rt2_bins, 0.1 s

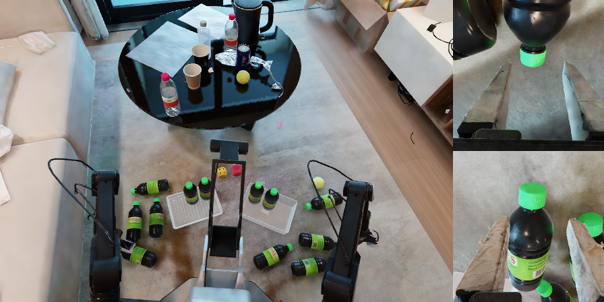R 217 -533 92, -3 -3 -100, -100 4 3, 49. L 138 473 92, -4 1 -100, -98 19 4, 48. Camera -80 -4 1309, 53 2 -85, 6 -100 2

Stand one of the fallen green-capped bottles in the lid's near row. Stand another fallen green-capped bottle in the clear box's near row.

0 128 127 127 128 127 128 133 128 129 127 129 127 128 134
